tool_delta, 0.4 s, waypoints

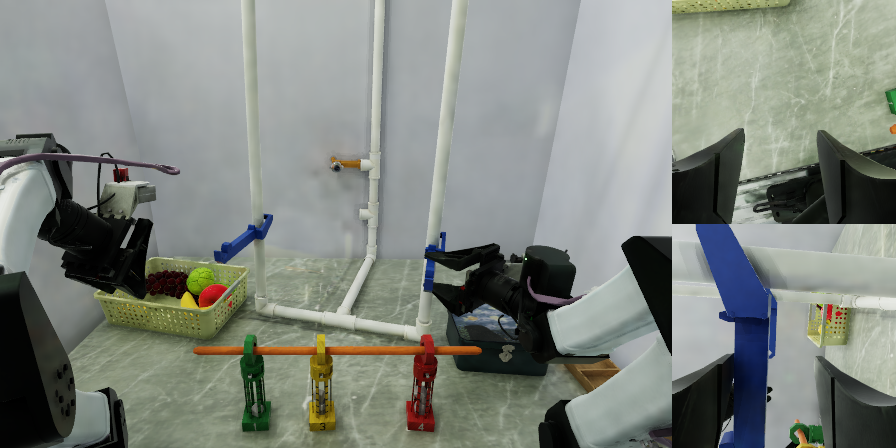R 181 315 608, -55 -3 83, 4 100 6, 56. L -328 290 504, 18 74 65, 96 0 -27, 52. Camera 520, 0 35 94, 100 0 0

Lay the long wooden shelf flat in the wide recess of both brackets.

R501491497504500500501 L500500500500500500501
